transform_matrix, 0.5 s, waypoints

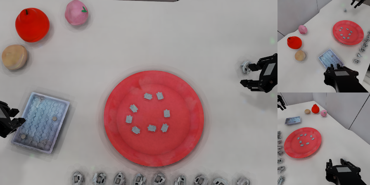R 428 -216 82, 27 48 -84, 88 -48 1, 40. L 307 297 119, 24 -29 -93, -77 -64 0, 19. Camera 109 38 780, 36 1 -93, 2 -100 0
right matrix: 0.398 0.877 0.270 0.428 0.735 -0.481 0.478 -0.216 0.549 0.008 -0.836 0.082; gripper: 0.040
left matrix: 0.589 -0.772 0.238 0.307 -0.716 -0.635 -0.289 0.297 0.375 0.000 -0.927 0.119; gripper: 0.019

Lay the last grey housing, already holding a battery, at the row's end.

right matrix: 0.551 0.748 0.370 0.457 0.612 -0.663 0.431 -0.252 0.568 -0.011 -0.823 0.067
left matrix: 0.588 -0.773 0.239 0.306 -0.716 -0.635 -0.290 0.297 0.375 0.000 -0.927 0.119; gripper: 0.020
